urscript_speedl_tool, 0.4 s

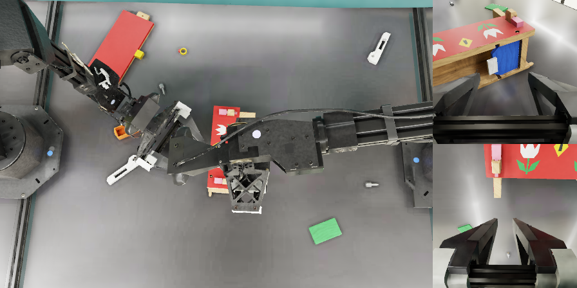R 56 681 120, 14 99 -1, 6 0 100, 17. L -56 771 168, 82 22 -53, -55 0 -84, 57. Camera 812, -1 97 25, 100 1 0

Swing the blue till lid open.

speedl(in_tool([0.000, 0.000, 0.000, 0.00, 0.00, 0.00]), a=5) # right
rq_move(179) # right
speedl(in_tool([0.000, 0.002, 0.034, 0.01, 0.00, 0.00]), a=5) # left
rq_move(19) # left
